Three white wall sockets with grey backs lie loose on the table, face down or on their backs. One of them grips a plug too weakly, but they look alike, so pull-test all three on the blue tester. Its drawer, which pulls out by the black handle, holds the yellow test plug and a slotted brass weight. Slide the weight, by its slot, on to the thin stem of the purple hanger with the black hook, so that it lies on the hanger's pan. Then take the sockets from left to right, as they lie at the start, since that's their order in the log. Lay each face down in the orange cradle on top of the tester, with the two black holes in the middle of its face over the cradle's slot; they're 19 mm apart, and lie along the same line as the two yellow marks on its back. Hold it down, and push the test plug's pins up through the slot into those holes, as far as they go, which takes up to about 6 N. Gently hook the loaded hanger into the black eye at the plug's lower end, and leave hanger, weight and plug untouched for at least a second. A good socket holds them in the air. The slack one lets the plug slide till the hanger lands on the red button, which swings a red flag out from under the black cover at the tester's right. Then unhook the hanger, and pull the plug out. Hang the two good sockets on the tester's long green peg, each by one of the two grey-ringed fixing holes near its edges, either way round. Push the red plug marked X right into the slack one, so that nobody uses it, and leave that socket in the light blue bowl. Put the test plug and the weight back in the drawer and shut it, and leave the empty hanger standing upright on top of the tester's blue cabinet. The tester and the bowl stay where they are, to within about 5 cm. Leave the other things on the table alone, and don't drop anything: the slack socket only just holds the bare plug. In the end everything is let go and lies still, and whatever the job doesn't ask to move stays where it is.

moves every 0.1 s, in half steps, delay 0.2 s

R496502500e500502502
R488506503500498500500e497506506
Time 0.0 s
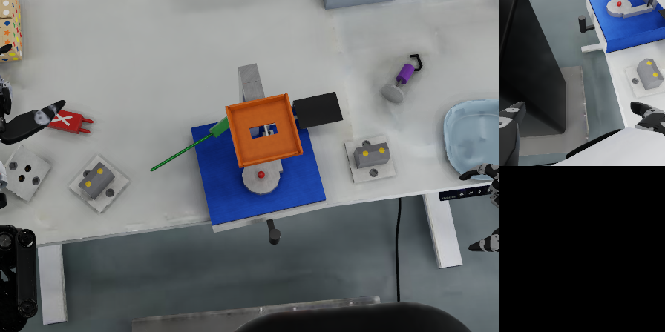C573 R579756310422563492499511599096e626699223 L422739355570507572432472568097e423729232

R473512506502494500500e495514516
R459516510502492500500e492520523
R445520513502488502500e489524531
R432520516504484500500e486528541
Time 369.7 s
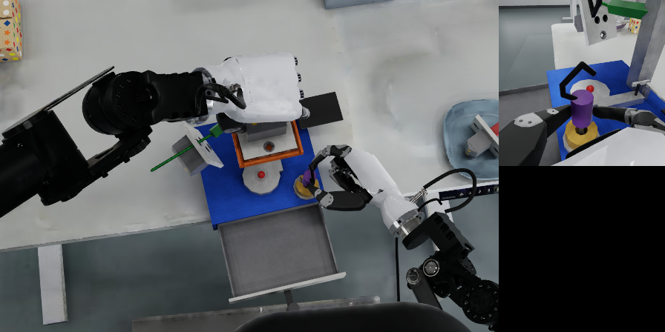C573 R523771325403524505505500600019e603722253 L504720330507598481597498523051e422659279

R500498498500500500492 L495514494
R500500500500500500492 L495514494
R500490500 L495514494
R496476500 L495514494
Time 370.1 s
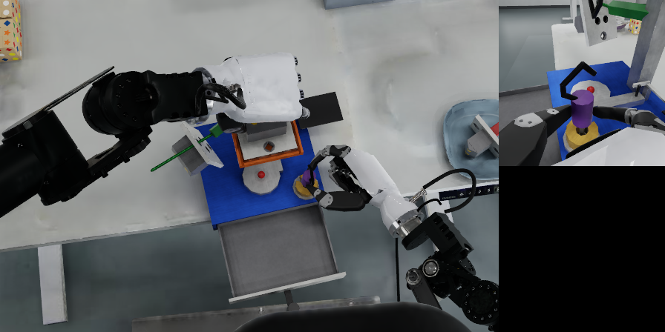C573 R523771325403525505505500600019e604722253 L504720330507598481597498523051e422659279

R494468499 L495514494
R496468502 L495514494
R498478502500498500490 L495514494
R490484501 L495514494
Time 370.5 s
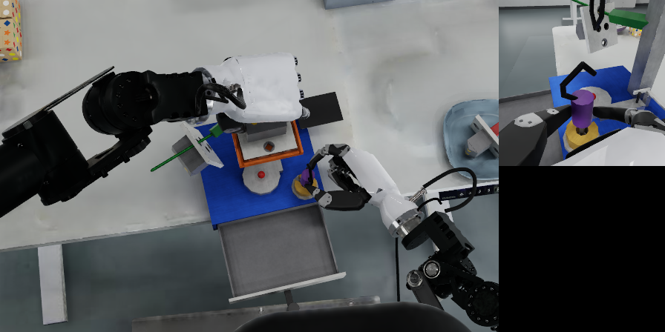C573 R522768325403525505505501600019e605721253 L504720330507598481597498523051e422659279

R480486498 L495514494
R470486495 L495514494
R470486495 L495514494
R474486496 L495514494
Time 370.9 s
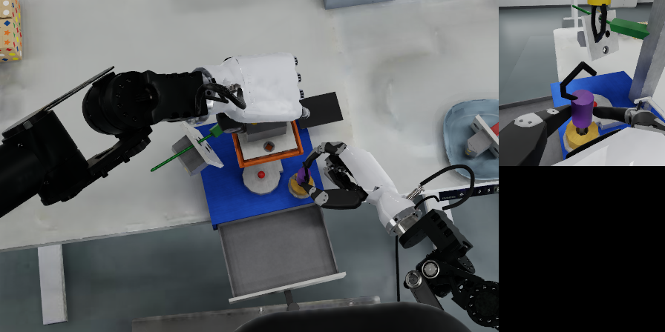C573 R519765324403525504505501600019e605720253 L504720330507598481597498523051e422659279

R476488498 L495514494
R480490498 L495514494
R482490500 L495514494
R482492500502498500490e488510495 L495514494
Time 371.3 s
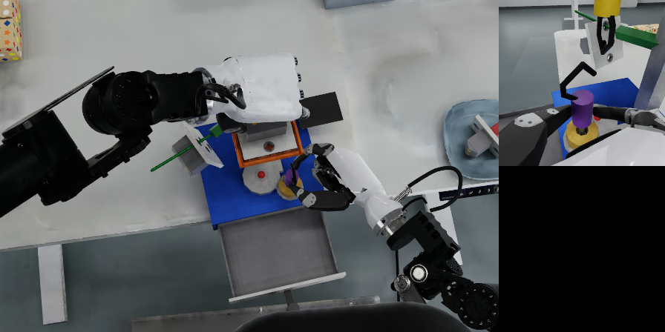C573 R515763323403525504505501600019e603721254 L504720330507598481597498523051e422659279

R482492502e486512495 L495514494
R484498499 L495514494
R488498499 L495514494
R488496501 L495514494
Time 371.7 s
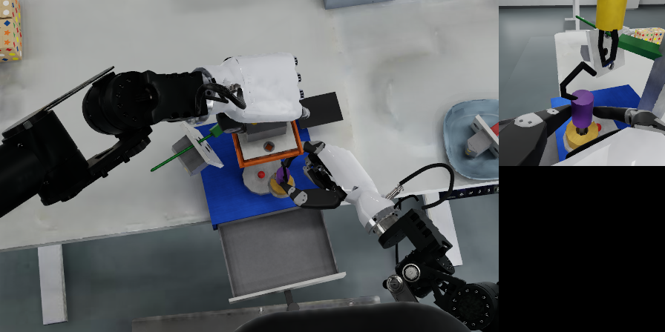C573 R511762323403525503504500600019e602722254 L504720330507598481597498523051e422659279

R488496503 L495514494
R488494503 L495514494
R490496503 L495514494
R490494501 L495514494
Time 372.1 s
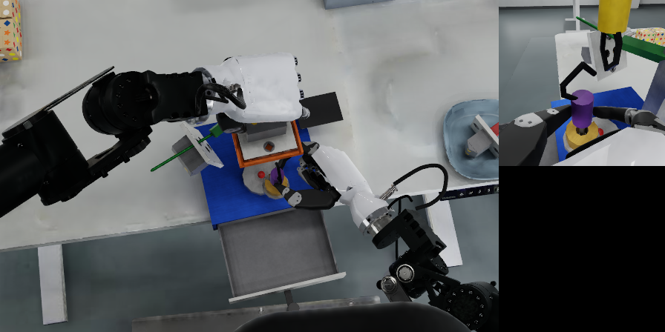C573 R510762323403525504504500600019e600723254 L504720330507598481597498523051e422659279

R490494501 L495514494
R488494503 L495514494
R488494503 L495514494
R488494503e490508495 L495514494
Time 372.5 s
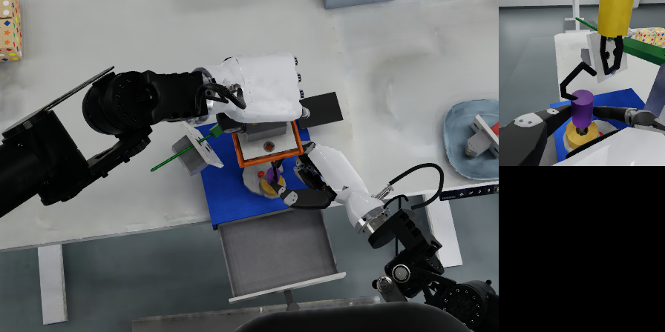C573 R508762324403525503504500600019e599723255 L504720330507598481597498523051e422659279

R490494503e491510493 L495514494
R490500497 L495514494
R494500497 L495514494
L495514494
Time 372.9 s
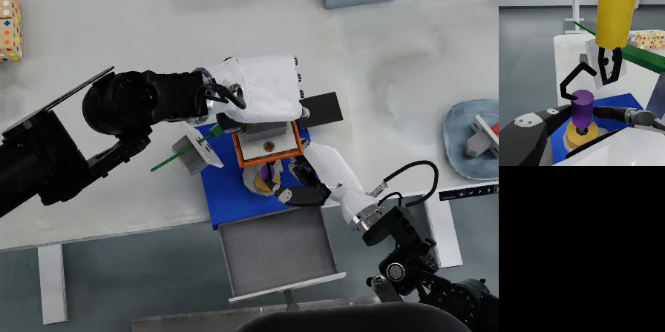C573 R506761324403525503504500600019e598724254 L504720330507598481597498523051e422659279

L495514494
L495514494
L495514494
L495514494
L495514494
L495514494
L495514494
L495514494
L495514494
L495514494
L495514494
R499500508 L495514494
R497500514 L495514494
R495500516 L495514494
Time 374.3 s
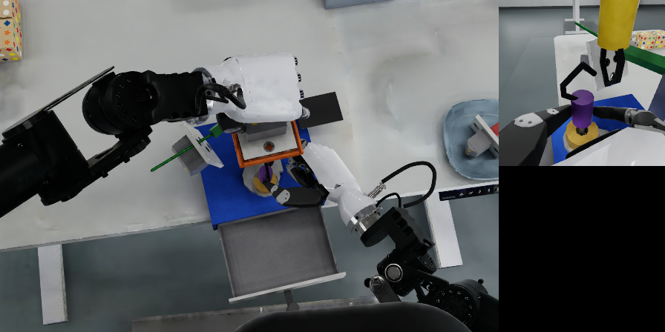C573 R506761324403525504504500600019e597725254 L504720330507598481597498523051e422659279

R495498514502498502490 L495514494
R497500514 L495514494
R497502514 L495514494
R497500512 L495514494
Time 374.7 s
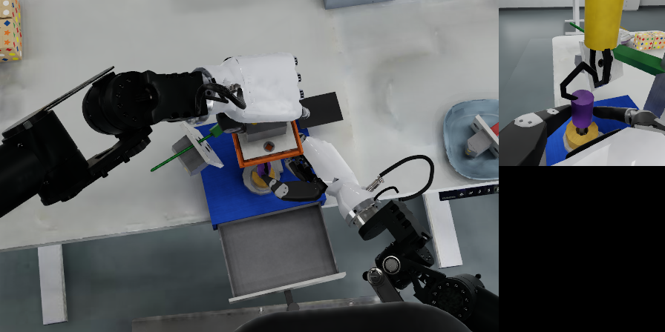C573 R505761327403524503503500600019e596725256 L504720330507598481597498523051e422659279

R497498510502500500490 L495514494
R497500510 L495514494
R497500510 L495514494
R497502508 L495514494
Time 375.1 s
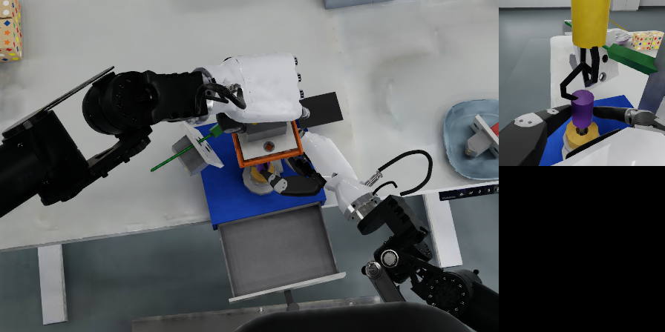C573 R505762328403524503503500600019e595725257 L504720330507598481597498523051e422659279

R498506504 L495514494
R498508502 L495514494
R500508500 L495514494
R500508500 L495514494
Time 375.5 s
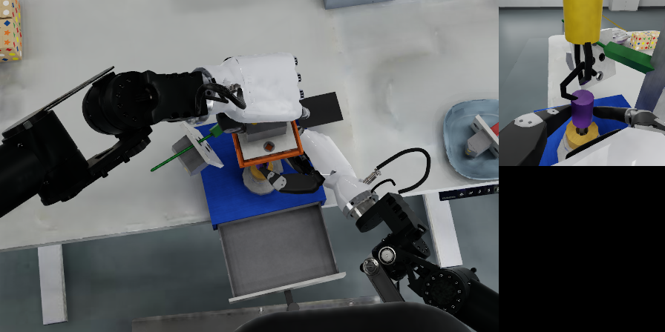C573 R504763330403524504504499600019e593725257 L504720330507598481597498523051e422659279

R500510500 L495514494
R500510500 L495514494
R498506498 L495514494
R500504498 L495514494
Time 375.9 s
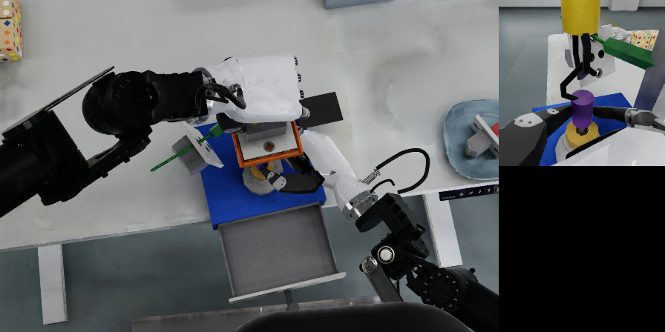C573 R504764330403524504504499600019e593725257 L504720330507598481597498523051e422659279

L495514494
L495514494
L495514494
L495514494
L495514494
L495514494
L495514494
L495514494
L495514494
L495514494
L495514494
R500500500500500500540 L495514494
R500500500500500500540 L495514494
R500500500500500500531 L495514494
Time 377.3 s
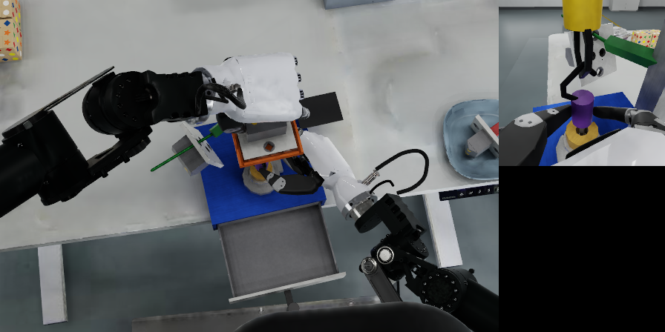C573 R504764330403524503503499600026e593726257 L504720330507598481597498523051e422659279

R500500500500500500511 L495514494
R500500500500500500506 L495514494
L495514494
L495514494
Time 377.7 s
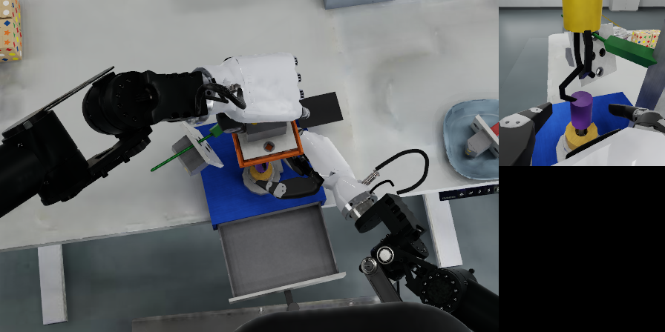C573 R504764330403524503503499600054e593726257 L504720330507598481597498523051e422659279

L495514494
L495514494
L495514494
L495514494
L495514494
L495514494
L495514494
L495514494
L495514494
L495514494
L495514494
L495514494
L495514494
L495514494
L495514494
L495514494
L495514494
L495514494
L495514494
L495514494
L495514494
L495514494
R500500500500500500460 L495514494
R500500500500500500460 L495514494
R500500500500500500472 L495514494
R500500500500500500491 L495514494
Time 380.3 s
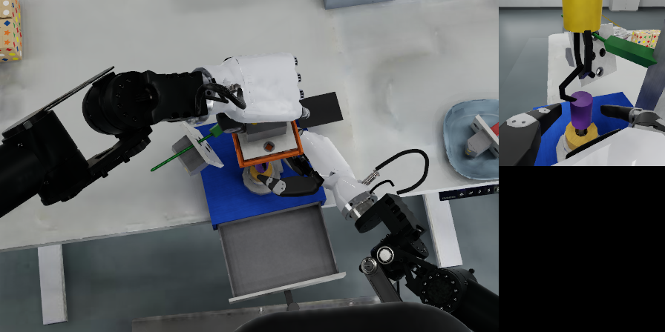C573 R504765330403524503503499600028e593726257 L504720330507598481597498523051e422659279

R500500500500500500491 L495514494
R500500500500500500491 L495514494
R500488500 L495514494
R500476502 L495514494
R501476492 L495514494
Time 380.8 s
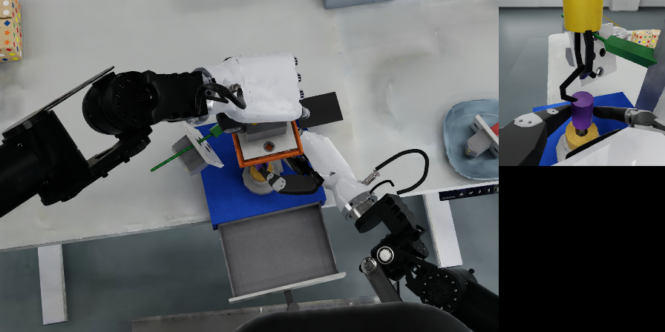C573 R504764330403524504503499600019e593725257 L504720330507598481597498523051e422659279

R503482484 L495514494
R506492476 L495514494
R506498472 L495514494
R516502481 L495514494
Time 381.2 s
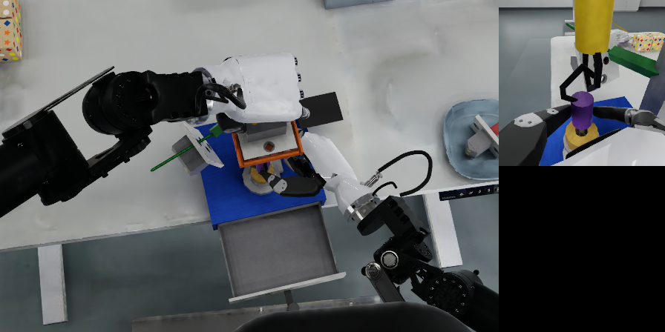C573 R505761327403524503503499600019e596725256 L504720330507598481597498523051e422659279

R525504490 L495514494
R530506497 L495514494
R528504496502500500490 L495514494
R528504496 L495514494
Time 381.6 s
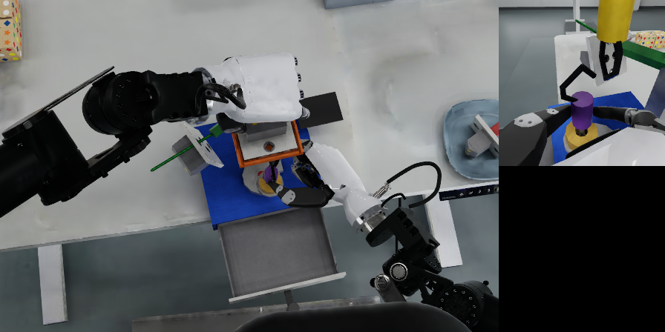C573 R508762324403524503503499600019e599724253 L504720330507598481597498523051e422659279

R526504496 L495514494
R522506500 L495514494
R518506504 L495514494
R516508505 L495514494
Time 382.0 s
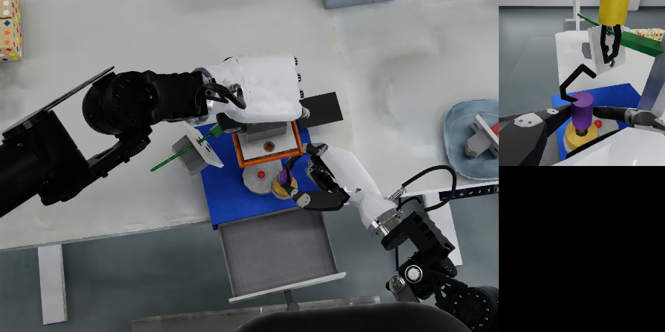C573 R514763323403524503503499600019e602723251 L504720330507598481597498523051e422659279

R514506505 L495514494
R514506503 L495514494
R514504503 L495514494
R512504503 L495514494
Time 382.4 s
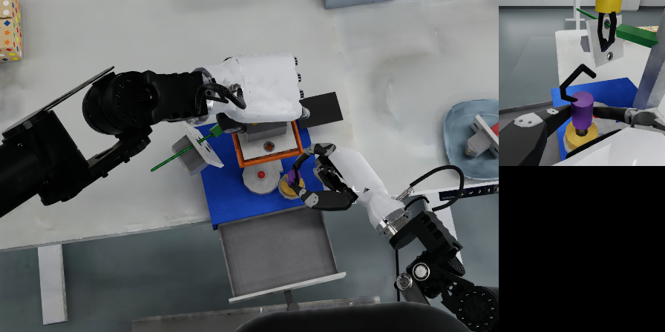C573 R517765324403524503503499600019e603723251 L504720330507598481597498523051e422659279

R510502505 L495514494
R508502505 L495514494
R508502503 L495514494
R508502503 L495514494
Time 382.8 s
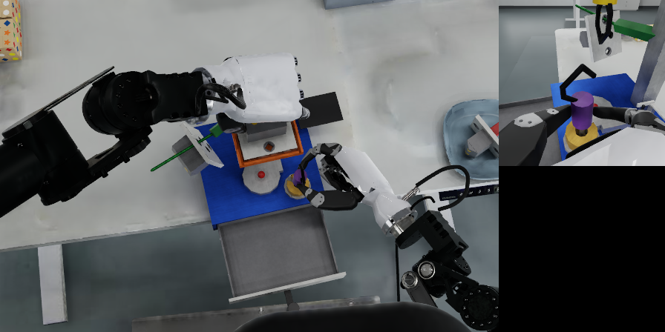C573 R519766324403524503503499600019e603723251 L504720330507598481597498523051e422659279

R508502503 L495514494
R508502503 L495514494
R508502503 L495514494
R510502505 L495514494
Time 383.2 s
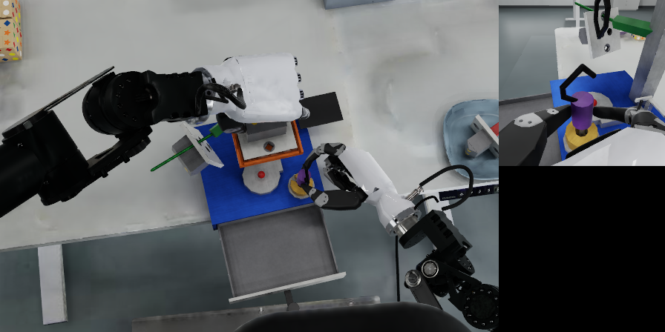C573 R521767324403524503503499600019e604723250 L504720330507598481597498523051e422659279

R508502505 L495514494
R508502503 L495514494
R508502503 L495514494
R506500503 L495514494
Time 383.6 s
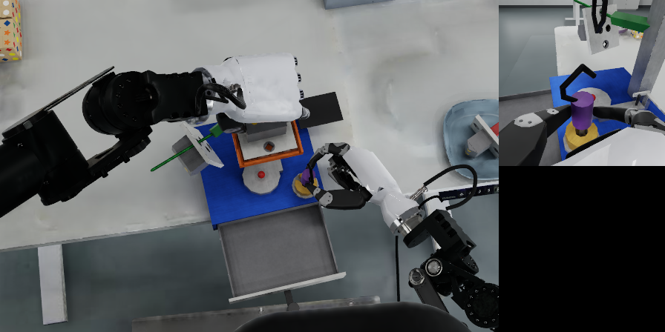C573 R522768325403524503503499600019e604722250 L504720330507598481597498523051e422659279

L495514494
L495514494
L495514494
L495514494
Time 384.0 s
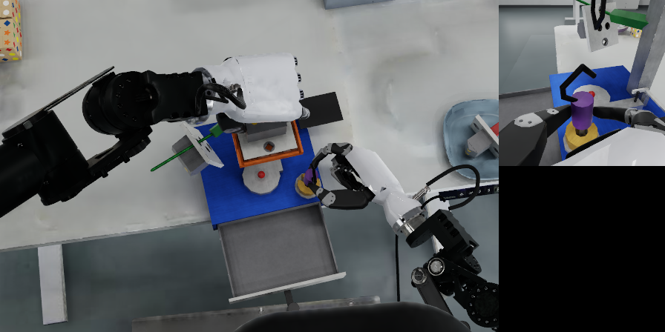C573 R523768325403524504503499600019e604722250 L504720330507598481597498523051e422659279

L495514494
L495514494
L495514494
L495514494
L495514494
L495514494
L495514494
L495514494
L495514494
R500504500 L495514494
R500508500 L495514494
R500512500 L495514494
R498512500 L495514494
R498512498 L495514494
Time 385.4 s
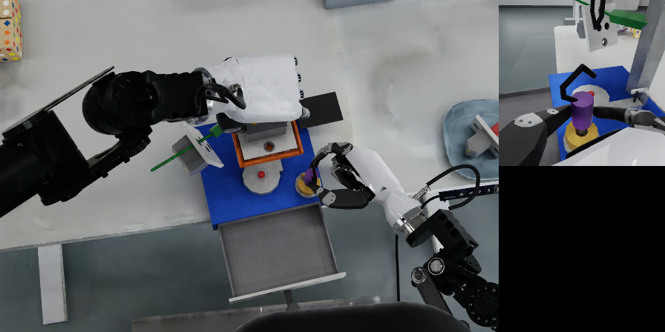C573 R523769325403524504503498600019e603723250 L504720330507598481597498523051e422659279

R498510498 L495514494
R498512498 L495514494
R498510498 L495514494
R498506498 L495514494
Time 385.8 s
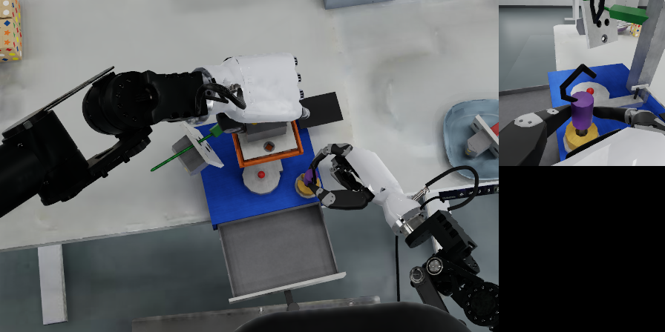C573 R523770325403524504503498600019e603723250 L504720330507598481597498523051e422659279

R498502498 L495514494
L495514494
L495514494
L495514494
L495514494
L495514494
L495514494
L495514494
L495514494
L495514494
L495514494
L495514494
R500502500500502500523 L495514494
R500502500500502500523 L495514494
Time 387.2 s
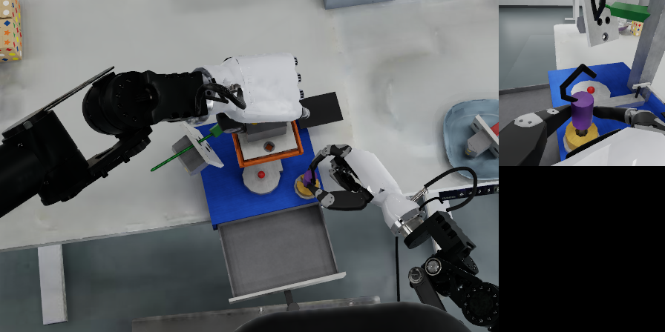C573 R523771325403524504503498600019e602724250 L504720330507598481597498523051e422659279

R500502500500500500514 L495514494
R502496504 L495514494
R500496504 L495514494
R500496504 L495514494
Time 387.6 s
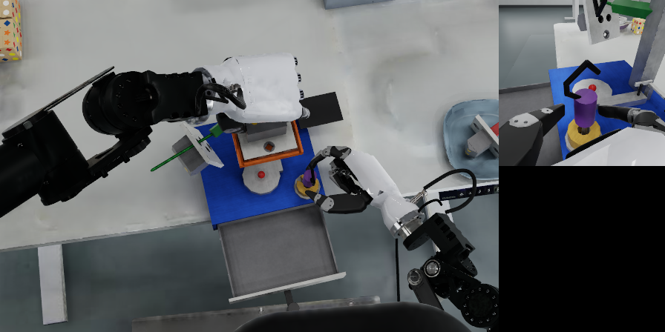C573 R523772325403524504504499600031e602724250 L504720330507598481597498523051e422659279

R500496502 L495514494
R512494501 L495514494
R524492500 L495514494
R532496499 L495514494
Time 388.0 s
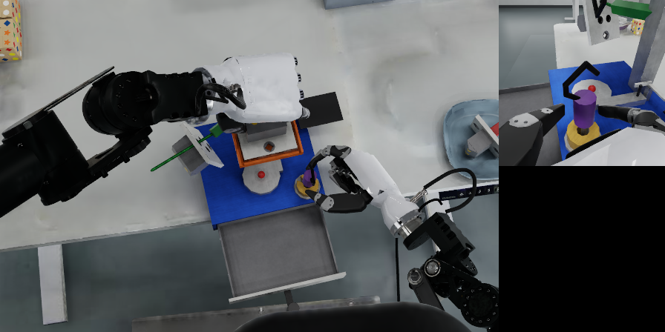C573 R523771325403524504504498600031e602724250 L504720330507598481597498523051e422659279

R530498497 L495514494
R522488496498498500500 L495514494
R516480495498494502500 L495514494
R516478497498492502500 L495514494
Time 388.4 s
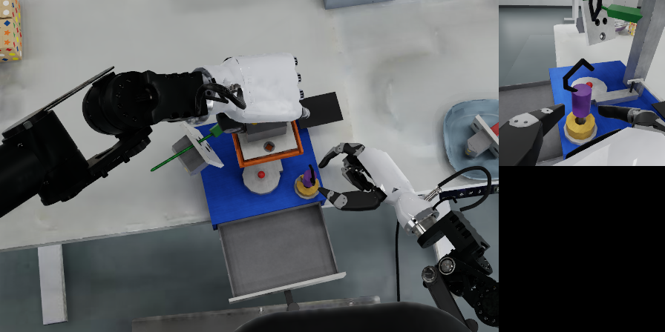C573 R528769325403524504503498600031e605722249 L504720330507598481597498523051e422659279

R518476502500492502500 L495514494
R516472503500494502500 L495514494
R514474501500494502500 L495514494
R504476502500492502505 L495514494
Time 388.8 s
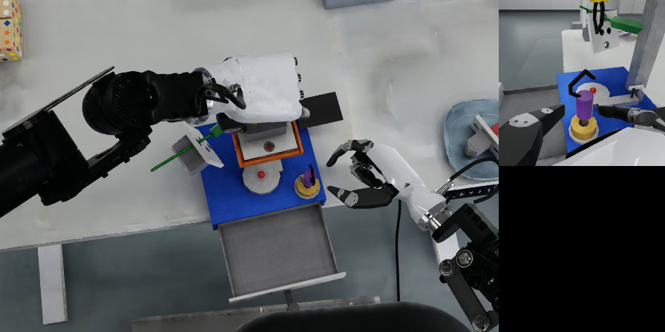C573 R531765325402522499498499600031e609719249 L504720330507598481597498523051e422659279

R495474506500492502505 L495514494
R489470507500492502500 L495514494
R490472505500492502500 L495514494
R490472505500492502500 L495514494
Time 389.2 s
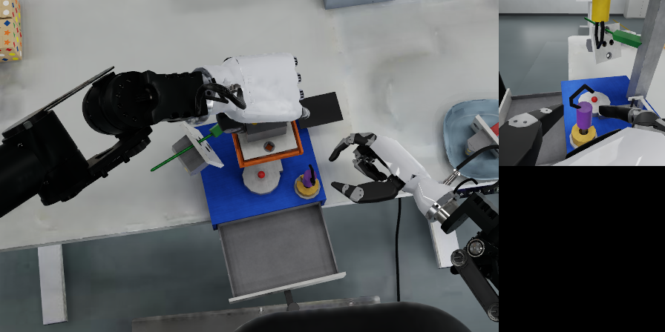C573 R531760325402520493493500600033e611716251 L504720330507598481597498523051e422659279

R489472507498492504500 L495514494
R489474507498494504500 L495514494
R487478507500494502500 L495514494
R483480507500494502500 L495514494
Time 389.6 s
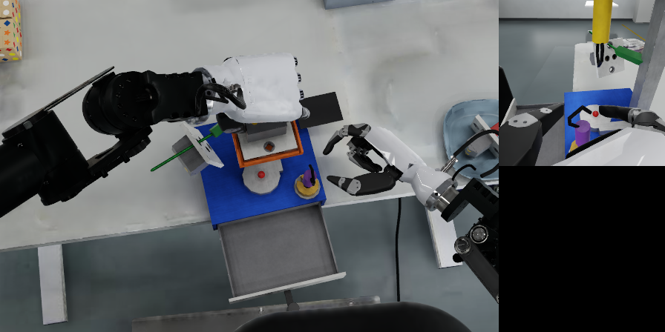C573 R529754326402518488488501599033e611714254 L504720330507598481597498523051e422659279

R479480508500494502500 L495514494
R477480508500494502500 L495514494
R477480508500494502500 L495514494
R479480508500494502500 L495514494
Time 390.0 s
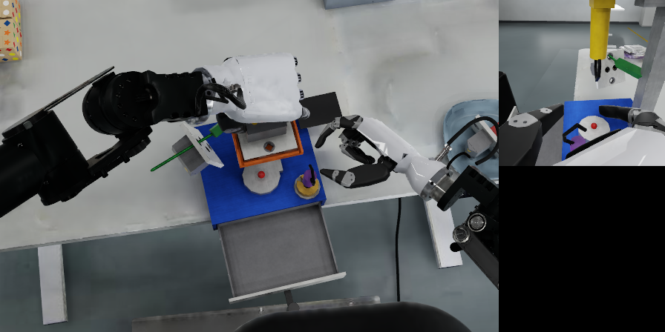C573 R525750328403516483483501599033e610713257 L504720330507598481597498523051e422659279

R479480506 L495514494
R481486506500496502500 L495514494
R480490504 L495514494
R482494504 L495514494
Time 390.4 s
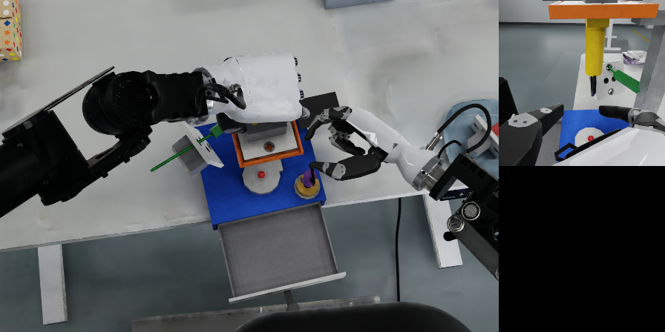C573 R521746329403515480480500598033e609713259 L504720330507598481597498523051e422659279

R484494503 L495514494
R486494503 L495514494
R486496503 L495514494
R486496503 L495514494
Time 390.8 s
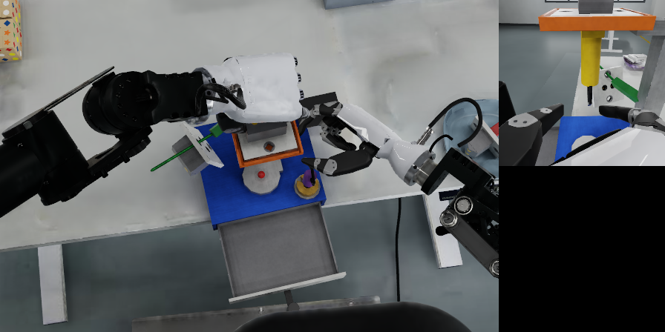C573 R518745330403515479479500598033e607713261 L504720330507598481597498523051e422659279

R488496501500498500500 L495514494
R490498501 L495514494
R490500501 L495514494
R490500501 L495514494
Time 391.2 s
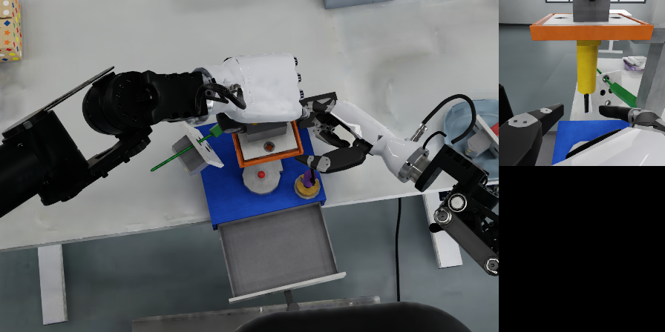C573 R516744331403514479479500598033e606714262 L504720330507598481597498523051e422659279

R492498501 L495514494
R492498501 L495514494
R490498501500498500500 L495514494
R488498501 L495514494
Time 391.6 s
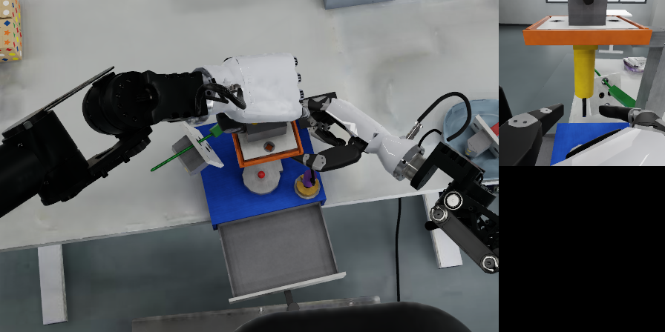C573 R514743331403514479478500598033e605714263 L504720330507598481597498523051e422659279

R490498501 L495514494
R490498501 L495514494
R492500501 L495514494
R496500500 L495514494
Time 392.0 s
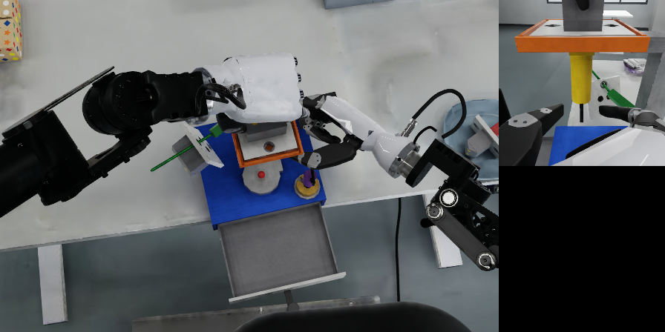C573 R512743332404514478478500597033e604714264 L504720330507598481597498523051e422659279

L495514494
L495514494
L495514494
L495514494
L495514494
L495514494
L495514494
L495514494
L495514494
L495514494
L495514494
L495514494
R488498497 L495514494
R476494494 L495514494
R474492494 L495514494
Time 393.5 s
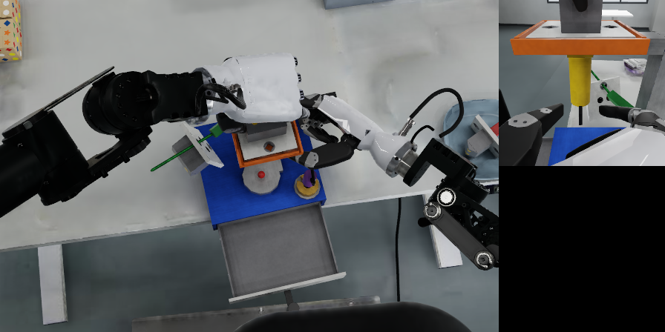C573 R511743332404514478478500597033e603714264 L504720330507598481597498523051e422659279

R474492494 L495514494
R474492496 L495514494
R474492494 L495514494
R486494497 L495514494
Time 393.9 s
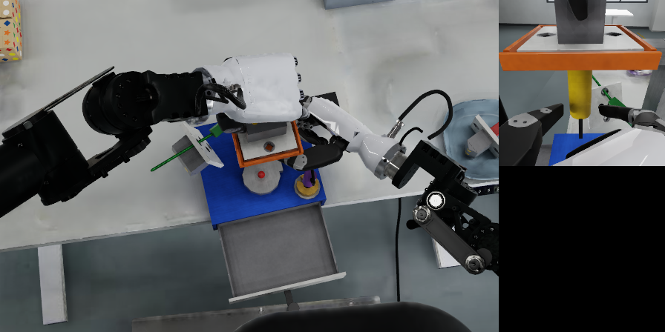C573 R506741330404515478478501597033e602715265 L504720330507598481597498523051e422659279

R494498499 L495514494
R498498500500498502471 L495514494
R500500500500498502471 L495514494
R500500502500500502489 L495514494
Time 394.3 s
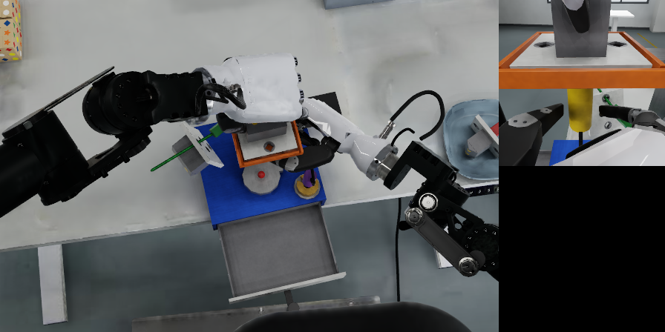C573 R505741330404514477477500597021e601715265 L504720330507598481597498523051e422659279

R500500502500500500491 L495514494
R500500500500500500491 L495514494
R500500500500500500491 L495514494
R500504500 L495514494
R502510498 L495514494
R502516498 L495514494
R502524498 L495514494
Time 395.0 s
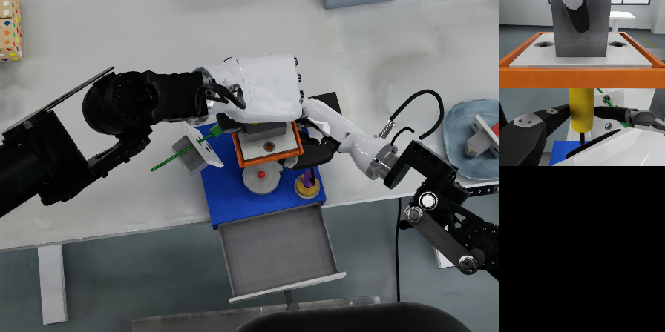C573 R504741330404514477476500597021e601715265 L504720330507598481597498523051e422659279

R502524496 L495514494
R500520496 L495514494
R500520496 L495514494
R502522496 L495514494
